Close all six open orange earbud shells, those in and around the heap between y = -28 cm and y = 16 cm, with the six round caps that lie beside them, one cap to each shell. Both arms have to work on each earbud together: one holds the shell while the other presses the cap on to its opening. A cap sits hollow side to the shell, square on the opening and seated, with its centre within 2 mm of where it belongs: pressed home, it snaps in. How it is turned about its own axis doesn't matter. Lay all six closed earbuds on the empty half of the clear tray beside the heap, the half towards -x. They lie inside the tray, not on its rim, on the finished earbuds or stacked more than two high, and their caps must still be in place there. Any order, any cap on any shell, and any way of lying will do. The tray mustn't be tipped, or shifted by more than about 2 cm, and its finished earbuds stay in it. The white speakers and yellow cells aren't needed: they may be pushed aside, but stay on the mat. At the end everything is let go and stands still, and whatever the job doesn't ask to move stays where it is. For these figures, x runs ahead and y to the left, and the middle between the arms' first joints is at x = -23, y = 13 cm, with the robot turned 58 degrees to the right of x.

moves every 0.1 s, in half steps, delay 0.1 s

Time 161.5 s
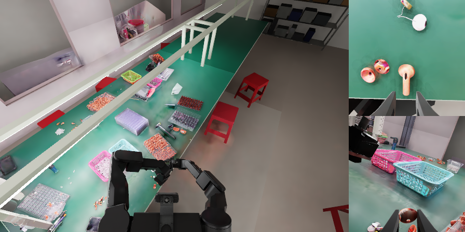C548 R474779384400491503506473596017e571753332 L476795352477597494561519577018e423707358

L492512506
L492512500
L490516498
L492518496
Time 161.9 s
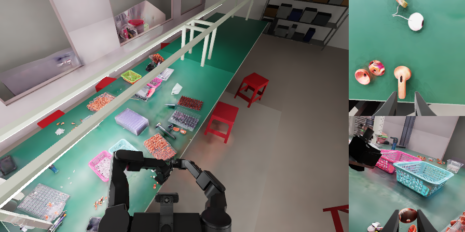C548 R474779384400491503506473596017e571753332 L476797353478597493561519577016e424706359

L492516494
L492514490
L493512488
L493510488
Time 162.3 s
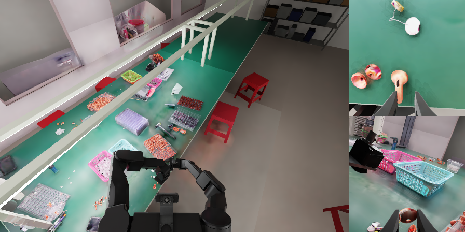C548 R474779384400491503506473596017e571753332 L475797354478597493561519577016e424707359

L493510488
L493510488
L496508492
L496504496
L496502498
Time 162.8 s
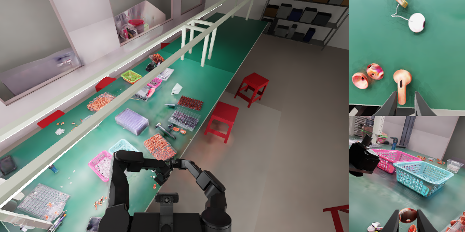C548 R474779384400491503506473596017e571753332 L475798352478597493561520577016e424708358

hold
hold
hold
hold
hold
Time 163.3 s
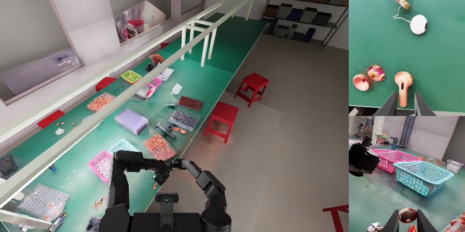C548 R474779384400491503506473596017e571753332 L475799352478597492561520577016e424708358

L500500500500500500495
L500500500500500500495
L500500500500500500493
L500500500500500500494
L500500500500500500495
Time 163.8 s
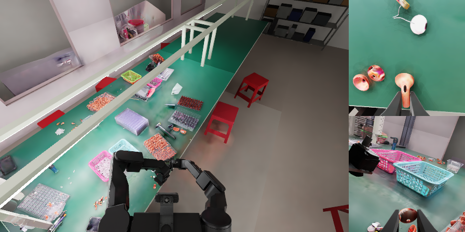C548 R474779384400491503506473596017e571753332 L475799352478597492561520577007e424708358

L500500500500500500495
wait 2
L502482502500500500505
L504464502
L502452504496492490500
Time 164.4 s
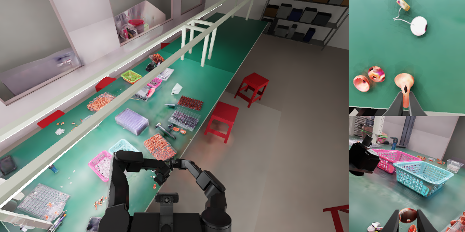C548 R474779384400491503506473596017e571753332 L474798352477597492561521577005e423708358

L499444516495486480500
L487450523491476470500
L487456523486472465500
L483458523484466461500
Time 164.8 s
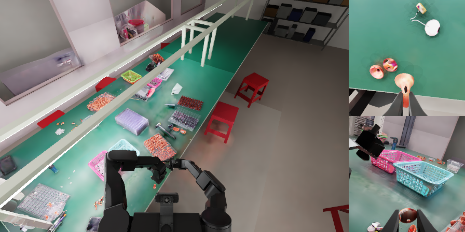C548 R474779384400491503506473596017e571753332 L472792352493598483554519582005e413704355

L483460523482462457500
L479464521480460455500
L475470519478460457500
L477468523478460457500
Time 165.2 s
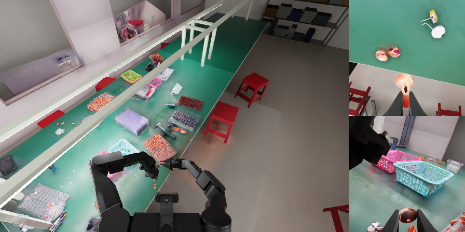C548 R474779384400491503506473596017e571753332 L469785355524593473541516590005e396704348

L477466527480458457500
R493478478512494503500 L475466527480458457500e439528441
R488456459524486509500 L471468525478460455500e445532440
R483458433537478512500 L475468527478458455500
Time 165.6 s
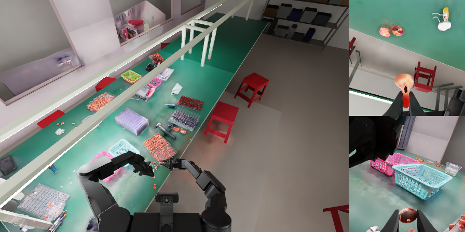C548 R473775382401487502506469595017e571753332 L464778358562572470519522596005e381709335

R481476427543478510500 L471468531480458457500
R481506427534478506500 L471466527482462457500
R483522435526480507500 L471470527480462459500
R480520459514490501500 L475474525482466465500
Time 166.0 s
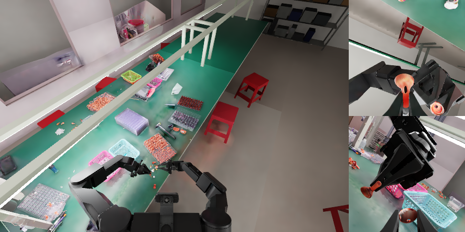C548 R470770371403479484498444583017e572754331 L460772361588544482502534594005e374713326

R471512473504494498500 L477476523485472471500
R469500481504494500500 L487478519489478476500
R463496482504496500500 L493486518493482482500
R467496483 L503488514495490488500
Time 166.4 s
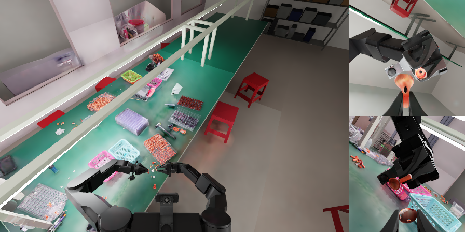C548 R468772368404480482497441581017e571755330 L456768363597525494494544590005e371716321

R475496483 L509494514500496496500
R481498487 L509490514
R483498487 L507490512
R485498487 L506490510
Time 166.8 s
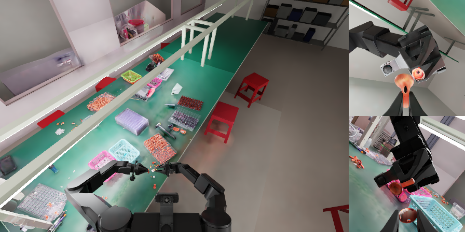C548 R466772367404480482497441581017e570755331 L456769364597523496493546589005e371717320

R485498489 L506490510
R485498489 L506490510
R487500489 L506490510
R494500494 L506492508
L506494506
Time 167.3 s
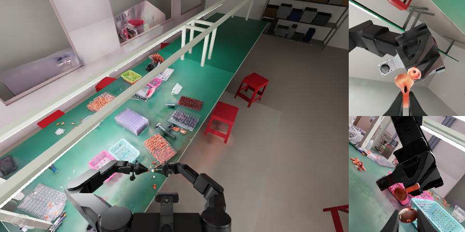C548 R464772366404480481496441581017e569755331 L456768364597522497492545589005e371717320

L504496504
L502496504
hold
hold
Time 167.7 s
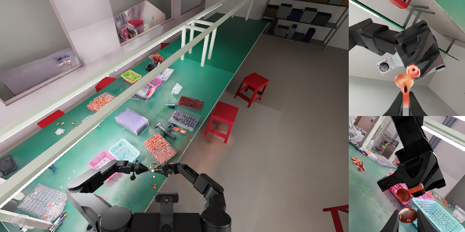C548 R464772366404480480496441580017e569755331 L457768365598522497493545589005e371717320

hold
R496500496
R492498492
R492496490
R489494488
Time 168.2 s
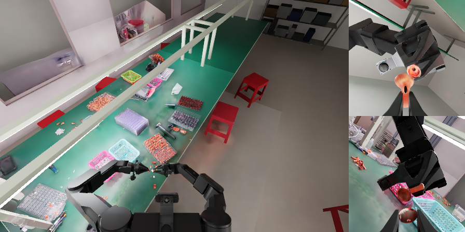C548 R463772365404481481496440580017e569756331 L457768365598522497493545589005e371717320

R487496487
R489496488
R494496490
R498498496
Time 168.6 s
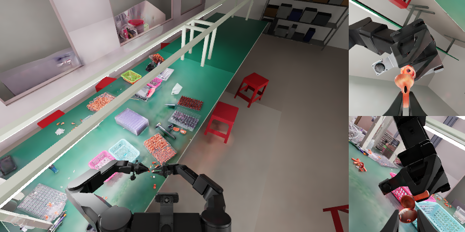C548 R462771364404481480495440580017e568756330 L457768365598522497493545589005e371717320

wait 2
R496498498
R494498496
R492496498
R492496498
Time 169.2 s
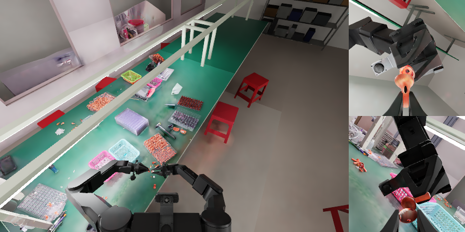C548 R461771363404481480495440580017e568756330 L457768365598522497493545589005e371717320

R492498500
R494498502
R496500504
R496500502
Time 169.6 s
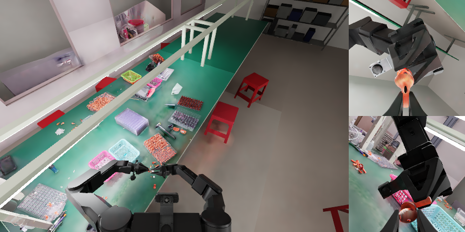C548 R460771363404480480496440580017e567757330 L457768365598521497493545589005e371717320

R494500504
R492500502
R492500502
R490498502
R488498503
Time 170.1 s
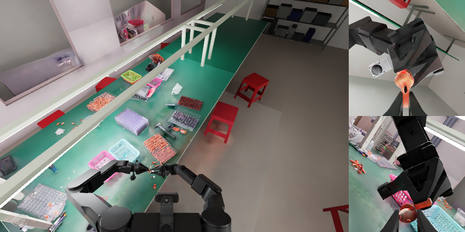C548 R458771363404480480496440580017e566757330 L457768365598522497493545589005e371717320

R488498503
R490498500
R490496500
R492496500
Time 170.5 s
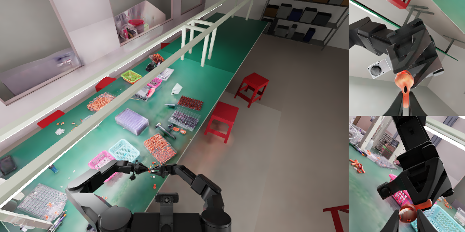C548 R458771363404480481496441580017e565757331 L457768365597522497492545589005e371717320

R492496500
R492496500
R492496500
R492494500
R494496498
R494496498
R496498498
R496498498
R496498496 L504500498
R496498496 L504498498
R496498498
R496498498 L504498498
R496498496
R498498496 L504498498
R498498496 L504500498
R498498496 L504498498
R498498496500502496500 L504498498
R500496496500508490500 L504498498
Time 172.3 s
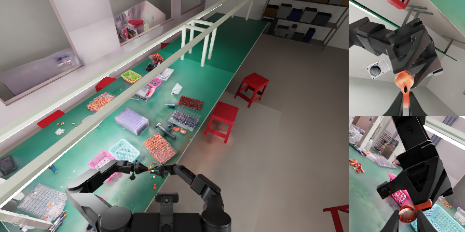C548 R457771364404481482496441580017e565757331 L456768366597523498491545589005e371717320

R502494494501510488500 L506496496
R508490494500510490500 L514494495
R510492494498510492500 L516494493
R508492494500510492500 L516494493
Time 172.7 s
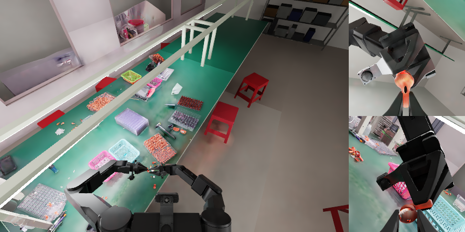C548 R456772364401492489496441580017e567757330 L455769366597524499489545589005e370717320

R508492492500506496500 L516494493
R510492492 L516494493
R508492494 L516494495
R508494496 L516496495
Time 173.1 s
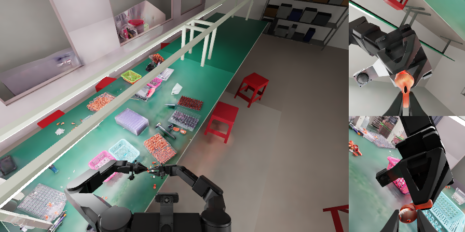C548 R456772364400496492496440580017e568758328 L455769366597524499490545589005e370717320

R508492496 L516496495
R508494496 L516496495
R508494496 L516496495
R508494496 L516496495
R508494496 L516494495
R508494496 L516496495
R508494496 L516496495
R508496496 L516496495
R508496498 L514496495
R508496498 L516496495
R508496498 L514496495
R508496498 L516496495
R508496498 L514496495
R508496498 L514496495
R508496498 L514496495
R508496498 L514496495
R508496498 L514496495
R508496498498500502514 L514496495
R508496498498500502512 L514496495
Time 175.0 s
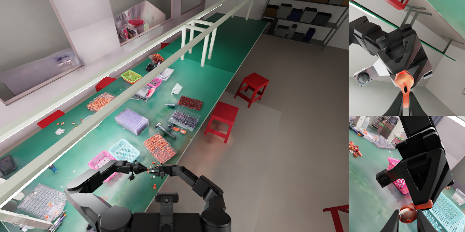C548 R456771364400495492496440580019e568758328 L455768365597523498491545589005e370717320

R508500502500502500507 L510500498
R506498504 L506500498
R508498504 L506500498
R508498504 L506500498
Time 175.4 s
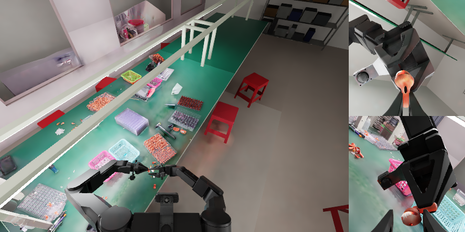C548 R456771363400495491496441581028e569758328 L456768365597522498491545589005e371717320

R528500505 L498500496
R548500506 L488498497
R548502508 L497508520490492510500
R545510514 L504518546481482521500
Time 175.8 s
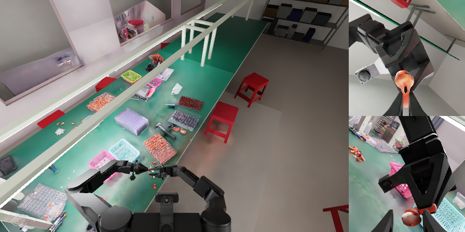C548 R457770362401494490496440580028e570758327 L456767365598521497493545589005e371717320

R539514514 L521520557477478529500
R537512514 L537524562473478531500
R533512515 L547526562469478533500
R529512515498506498500 L551528574468472538500
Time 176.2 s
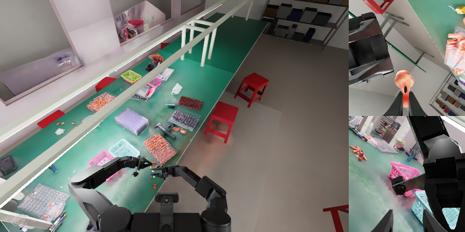C548 R461770362401494489495440580028e572757327 L462772379591541509466559574005e375713328

R525510513 L554524576468474538500
R525510515 L552524578468474536500e569494565
R525508517 L550526584468472536500e583494568
R525508517 L540526590468468536500
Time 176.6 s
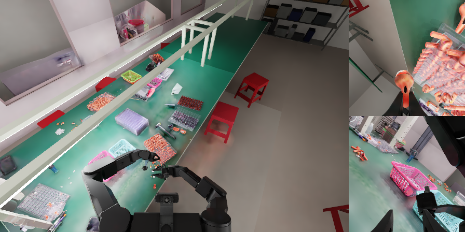C548 R461771361401494490496441580028e573758326 L476778392574566510438562548005e389711341

R521508513 L526514591477470533500
R510506508 L518512585481474529500
R504504504 L501526562481478523500
L493528556487480521500
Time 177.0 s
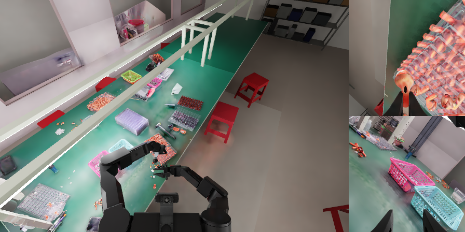C548 R464771363401494491496441580028e575757326 L487781405559581507421555526005e407710352

L478530539493486512500
L471528527500490506500
L465532516500492504500
L464534510498494506500
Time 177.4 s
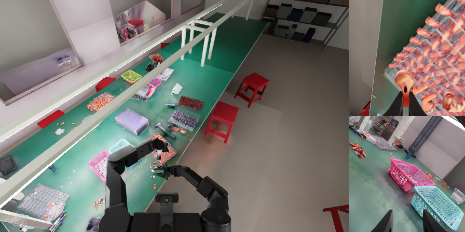C548 R464771363401494491496441581028e575757326 L489784410554584507417552520005e415710356

L464540506496494506500
L472540501496494504500
L476534499496496504500
L474526501496496504500
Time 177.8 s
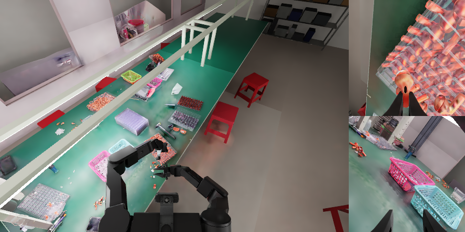C548 R464772363401494492496441581028e575757326 L488786411554584507417552519005e416711356

L472522503498496504500
L472520503498496506500
L472520501498494504500
L474520501498496504500
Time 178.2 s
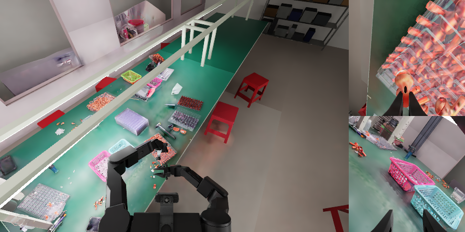C548 R464772363401494492497441581028e575757326 L488787411554584507417552519005e416711356

L476518501498496504500
L480514503
L486506503
L488502503
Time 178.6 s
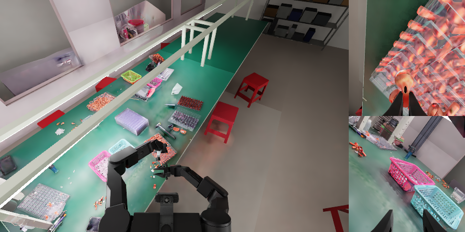C548 R464772363401494492497441581028e575757326 L487789411553584507416551518005e416712355

L490502502
hold
hold
hold
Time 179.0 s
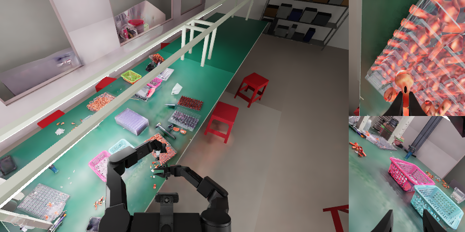C548 R464772363401494492497441581028e575757326 L485789411553585508416551517005e415712355

hold
L500500500500500500523
L502500500500500500523
L500500500500500500515
hold
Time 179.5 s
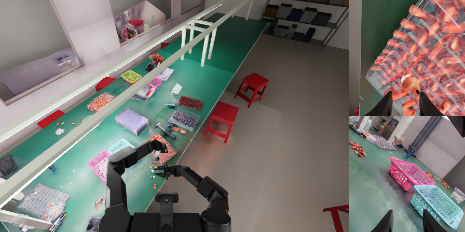C548 R464772363401494492497441581028e575757326 L485789411552585508416551517026e415712355

hold
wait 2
L498480498
L494458498
R498504494509492488500 L496452500
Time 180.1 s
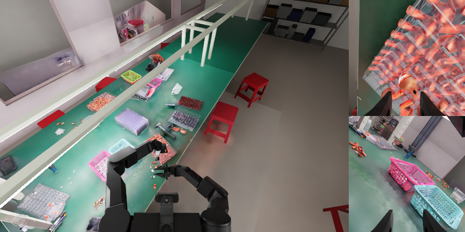C548 R464772363401494492497441581028e575757326 L484789411551586507415550516027e415712355

R500510490517486475500 L502452508
R499508488528478465500 L508456508
R495498486534472462500 L508462504
R491498482538470458500 L506466506
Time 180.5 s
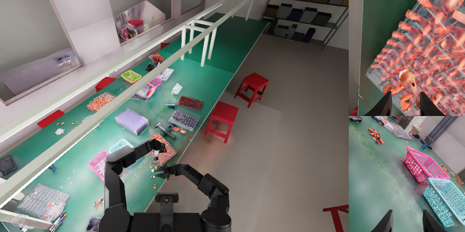C548 R465776361402513483479436574028e576752331 L483786410550586507414549517027e412710355

R493504478538468456500 L506470510
R493502474538466456500 L508472508
R489502476540466454500 L508474508
R483500473538464456500 L508474508
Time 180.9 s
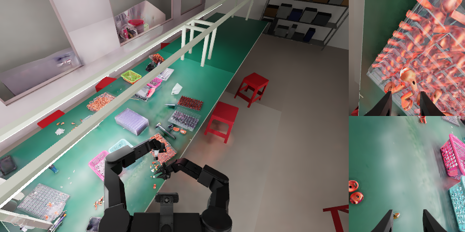C548 R468781359418550473444435552028e574740342 L482785410550586507414549517027e412709355

R473496469538460456500 L508474508
R475498469538460456500 L506478506
R481502473538462456500 L504488504
R483504475540462456500 L502496500
